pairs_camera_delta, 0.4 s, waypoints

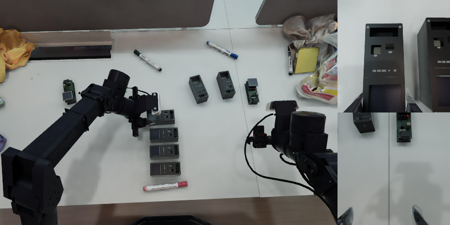R 288 51 645, -3 -22 98, 100 -3 2, 56. L -62 14 764, 61 25 75, 6 93 -36, 39. Camera 756, 1 -38 -93

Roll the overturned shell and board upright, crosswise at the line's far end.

R: position x=+0 y=+0 z=+0 rotation rx=+0.4 ry=+0.4 rz=-0.3 grip=+1 | L: position x=+8 y=+3 z=-2 rotation rx=-0.1 ry=+2.2 rz=+0.7 grip=-39
